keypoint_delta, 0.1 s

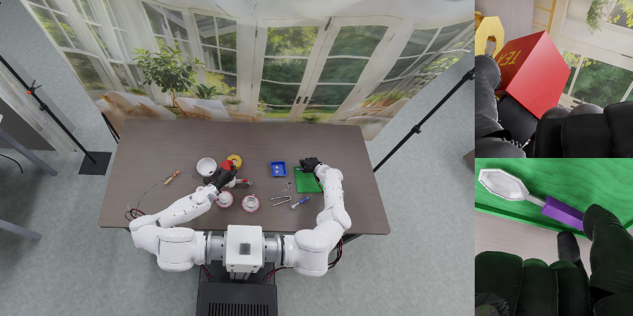R 420 1387 712, -58 81 0, -8 -6 -100, 19, tips 13 -127 193, 15 -159 189, -3 -123 118, 10 -123 107, 24 -121 99. L -36 1276 653, 5 57 82, 67 -63 40, 51, tips -35 107 201, -29 172 200, -28 122 116, -12 121 111, 6 120 103. Camera 1408, 2 87 49, 100 -2 0

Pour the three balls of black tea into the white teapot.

R500500500501500504500500495t501499500i500501500 L493482517475552465537495495t500500500i500500500
